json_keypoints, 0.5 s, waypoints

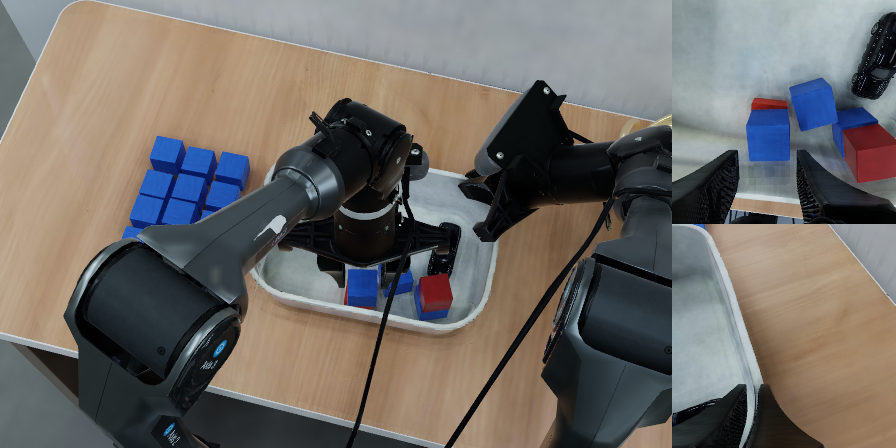R 379 -51 68, 15 66 -73, 94 -33 -11, 10. L 240 38 79, -11 -6 -99, 24 -97 3, 40. Camera -115 -28 959, 41 11 -90, 26 -97 0
{"right": {"points": [360.9, -130.2, 156.0, 365.5, -45.5, 69.9, 393.4, -55.5, 66.7]}, "left": {"points": [253.6, 44.9, 198.1, 247.2, 9.2, 79.9, 233.1, 67.2, 78.3]}}

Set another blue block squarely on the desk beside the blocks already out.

{"right": {"points": [360.9, -130.3, 156.0, 367.5, -46.3, 69.6, 391.2, -54.8, 66.9]}, "left": {"points": [254.5, 40.0, 165.2, 239.7, 7.3, 46.9, 225.3, 65.3, 47.7]}}
